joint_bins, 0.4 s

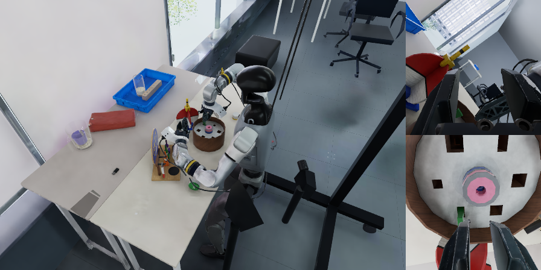R joints -97 -64 80 -24 4 -6 80, 237 -78 131, 10 3 -99, 26 96 5, 17. L joints -31 40 -16 5 -97 39 -35, 316 30 184, 37 -90 23, -59 -3 81, 38. Camera -102 813 966, 26 -66 -70, -93 -38 1

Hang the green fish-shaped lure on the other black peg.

113 123 148 131 124 116 121 55 129 118 132 130 128 131 125 122
